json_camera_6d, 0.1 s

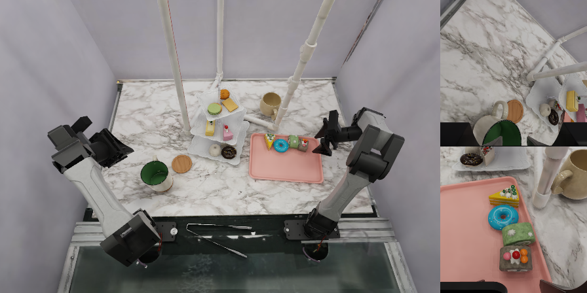R 410 -9 1035, -74 10 66, 30 -83 47, 72. L -308 24 809, 22 -26 94, 77 -55 -33, 32. Camera 961, 0 -49 -87
{"right": {"position": [0.410, -0.009, 1.035], "rotation": [-0.600, -0.548, -0.582, 0.304, -0.830, 0.468], "gripper": 0.072}, "left": {"position": [-0.308, 0.024, 0.809], "rotation": [-0.605, -0.792, -0.080, 0.766, -0.551, -0.330], "gripper": 0.032}}

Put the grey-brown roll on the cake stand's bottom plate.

{"right": {"position": [0.406, -0.013, 1.033], "rotation": [-0.583, -0.548, -0.600, 0.313, -0.833, 0.456], "gripper": 0.072}, "left": {"position": [-0.308, 0.024, 0.809], "rotation": [-0.603, -0.793, -0.082, 0.767, -0.549, -0.331], "gripper": 0.032}}
